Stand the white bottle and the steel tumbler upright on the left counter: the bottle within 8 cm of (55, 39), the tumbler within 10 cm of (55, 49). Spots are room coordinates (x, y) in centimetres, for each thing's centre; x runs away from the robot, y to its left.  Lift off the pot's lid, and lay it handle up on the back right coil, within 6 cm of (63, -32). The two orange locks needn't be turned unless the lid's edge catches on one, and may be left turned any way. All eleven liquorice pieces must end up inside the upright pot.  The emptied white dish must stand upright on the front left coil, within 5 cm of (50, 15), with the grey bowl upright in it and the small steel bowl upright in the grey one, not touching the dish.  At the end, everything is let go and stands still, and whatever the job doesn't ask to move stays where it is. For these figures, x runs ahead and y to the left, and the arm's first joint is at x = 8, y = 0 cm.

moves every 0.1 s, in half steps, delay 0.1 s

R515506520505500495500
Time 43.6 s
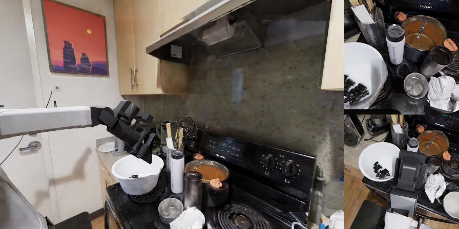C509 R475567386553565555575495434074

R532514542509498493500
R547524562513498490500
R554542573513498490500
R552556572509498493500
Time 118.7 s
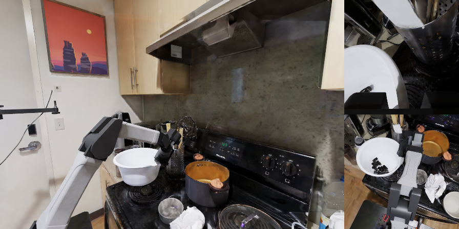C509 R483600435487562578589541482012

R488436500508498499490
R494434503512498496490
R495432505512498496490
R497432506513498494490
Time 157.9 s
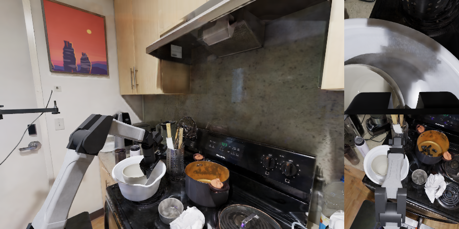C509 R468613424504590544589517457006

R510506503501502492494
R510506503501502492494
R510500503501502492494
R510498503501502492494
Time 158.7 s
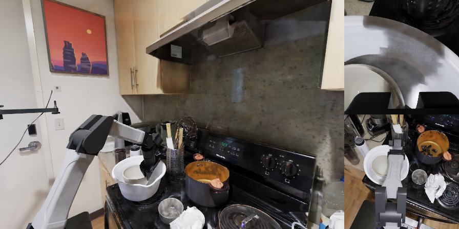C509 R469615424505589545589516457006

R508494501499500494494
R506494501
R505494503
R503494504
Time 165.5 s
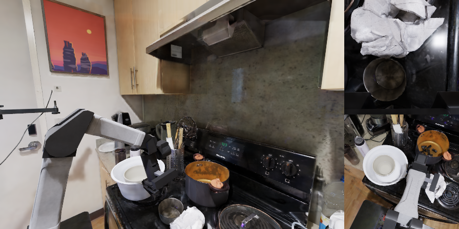C509 R485610381530595488425516436030

R500542484490520503500
R498542482488518504500
R500538482488514504500
R500530484490508503500
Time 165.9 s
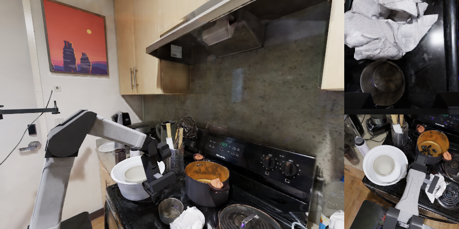C509 R485612380528595485419515443030

R500526486490504503500
R500524486490502501500
R500524486490502501500
R500524486490502501500
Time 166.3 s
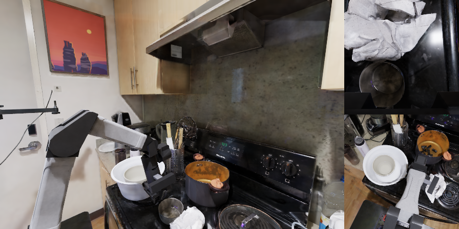C509 R486613380528595484418515444030

R498522488490502503500
R499514492494502503500
R499506496
hold
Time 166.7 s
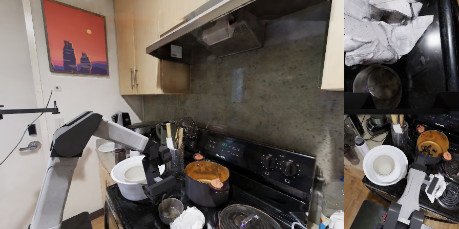C509 R485616378527594481417512445030

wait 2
R502518502
R505538505
R505538505
R509542505
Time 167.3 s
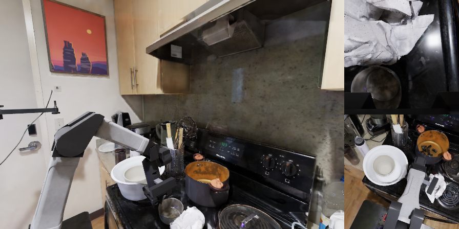C509 R485619378526594480417511445030

R513532504
R517530506
R515526506
R515524504
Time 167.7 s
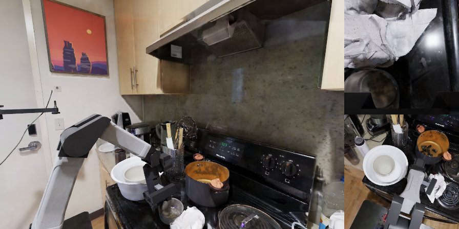C509 R485624378525594479417510445030

R514520502
R514520500
R514520498
R514520496
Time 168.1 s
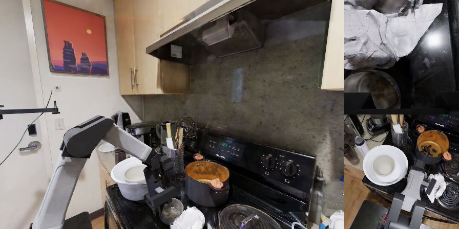C509 R486627379526594480417511445030

R512516496
R510512497
R508508497
R508504497
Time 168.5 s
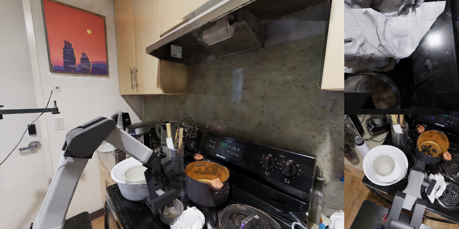C509 R487629379526594480417511446030

R508504497
R506504497
R506504497
R506502497
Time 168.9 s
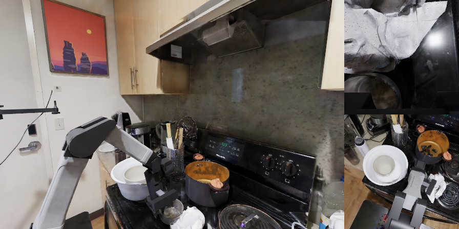C509 R487629378526594480417512445030

hold
hold
hold
hold
